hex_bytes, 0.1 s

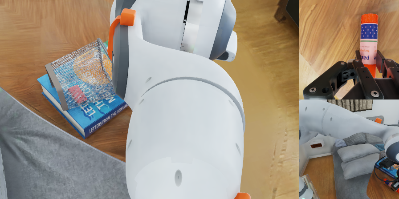R 47 729 529, -12 99 -8, -58 0 82, 28. Camera 760, 0 80 60, 100 0 0

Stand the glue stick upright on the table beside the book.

80E7E87B48027157FAFF4
